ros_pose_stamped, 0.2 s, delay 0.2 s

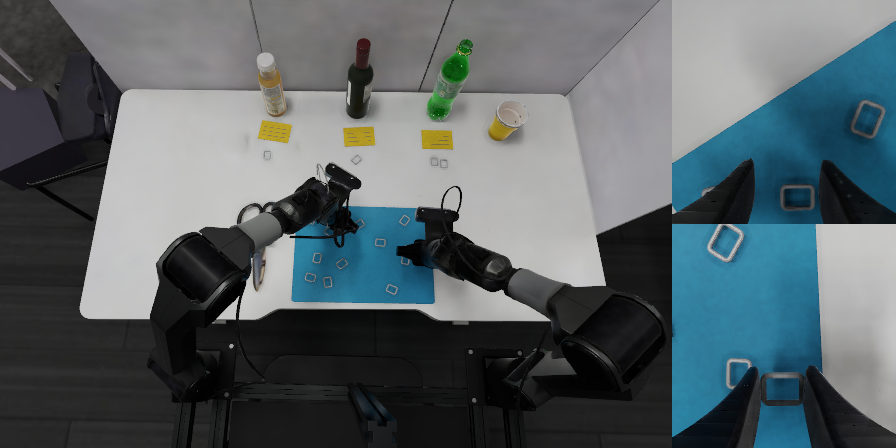R 251 -157 60, 26 -1 -97, -7 -100 0, 24. L 334 50 48, 20 -13 -97, -54 -84 0, 35. Camera 40 47 912, 30 -1 -95, 2 -100 1
right_pose: {position: {x: 0.2513, y: -0.1570, z: 0.0599}, orientation: {x: 0.991, y: -0.034, z: 0.132, w: 0.003}}
right_gripper: {position: 0.0237}
left_pose: {position: {x: 0.3339, y: 0.0500, z: 0.0483}, orientation: {x: 0.953, y: -0.279, z: 0.114, w: 0.036}}
left_gripper: {position: 0.0353}

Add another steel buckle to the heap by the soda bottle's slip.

right_pose: {position: {x: 0.3792, y: -0.2048, z: 0.0682}, orientation: {x: 0.992, y: -0.010, z: 0.123, w: 0.006}}
right_gripper: {position: 0.0131}
left_pose: {position: {x: 0.3085, y: 0.0555, z: 0.0405}, orientation: {x: 0.958, y: -0.261, z: 0.110, w: 0.035}}
left_gripper: {position: 0.0365}
